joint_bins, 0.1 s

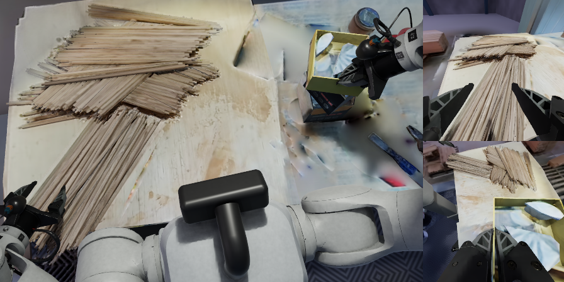R joints -76 39 61 -105 69 3 68, 316 -342 328, 16 49 -85, 93 -35 -3, 2. L joints 124 -80 -154 -121 2 29 -81, 250 413 164, 76 -28 -59, -34 -94 0, 82. Camera -2 29 1095, 29 -6 -95, -21 -98 0

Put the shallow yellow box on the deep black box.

130 126 126 130 127 130 128 0 128 128 128 128 128 128 128 255
